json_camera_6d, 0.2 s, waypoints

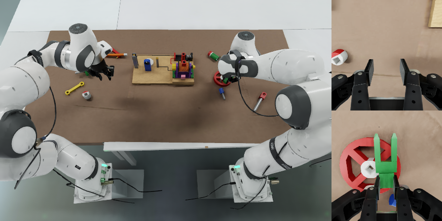R 349 -175 1186, 1 41 91, 69 65 -31, 24. L -320 -171 1087, 3 41 91, 100 0 -4, 45. Camera 1049, -2 -42 -91
{"right": {"position": [0.349, -0.175, 1.186], "rotation": [0.721, -0.634, 0.280, 0.693, 0.653, -0.306], "gripper": 0.024}, "left": {"position": [-0.320, -0.171, 1.087], "rotation": [0.017, -0.913, 0.408, 0.999, 0.003, -0.036], "gripper": 0.045}}

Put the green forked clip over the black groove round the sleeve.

{"right": {"position": [0.347, -0.181, 1.174], "rotation": [0.720, -0.635, 0.280, 0.694, 0.652, -0.307], "gripper": 0.000}, "left": {"position": [-0.321, -0.171, 1.087], "rotation": [0.018, -0.910, 0.414, 0.999, 0.005, -0.032], "gripper": 0.045}}
